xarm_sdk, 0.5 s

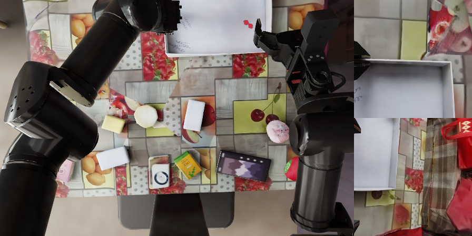R 459 -226 192, 79 12 -60, 14 -99 0, 107. L 493 46 32, 17 1 -98, 7 -100 0, 3. Camera 296 18 875, -11 -1 -99, 1 -100 1
right.set_servo_cartesian([459.2, -226.4, 191.7, -179.9, -53.5, 8.2])
right.set_gripper_position(850)
left.set_servo_cartesian([492.7, 46.0, 31.5, -179.9, -10.1, 4.0])
left.set_gripper_position(26)

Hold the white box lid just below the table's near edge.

left.set_servo_cartesian([492.1, 45.4, 62.6, -179.8, -10.1, 3.9])
left.set_gripper_position(0)
